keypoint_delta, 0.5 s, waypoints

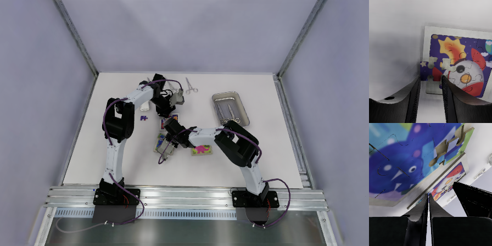R -63 928 520, -40 77 49, -72 -60 35, 0. L -100 921 616, 48 87 7, 14 0 -99, 29. Camera 942, 0 86 52, 100 0 0

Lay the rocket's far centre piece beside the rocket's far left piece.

R500502499499502495499502494 L499473495504498521507495499
